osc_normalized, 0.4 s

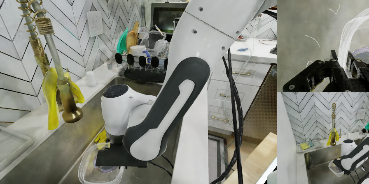R 391 400 67, -1 0 -100, 57 82 0, 18. Camera 85 534 618, 70 -47 -54, -56 -83 0

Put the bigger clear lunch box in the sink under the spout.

[-0.002, -0.001, 0.002, 0.000, 0.000, 0.000, 0.99]
